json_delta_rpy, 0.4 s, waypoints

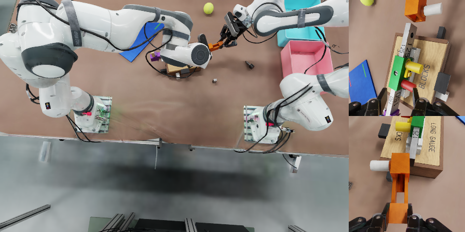R 399 -229 136, -17 46 -87, 92 39 3, 27. L 283 -14 198, 54 13 -83, -73 -43 -54, 41. Camera -246 9 1035, 22 1 -98, 6 -100 0

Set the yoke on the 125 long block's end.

{"right": {"position": {"x": 5.9, "y": 2.3, "z": -24.0}, "rotation": {"roll": 0.7, "pitch": 1.4, "yaw": -9.1}, "grip": 0.00}, "left": {"position": {"x": 2.9, "y": -49.9, "z": -20.0}, "rotation": {"roll": -12.3, "pitch": -8.8, "yaw": 18.4}}}
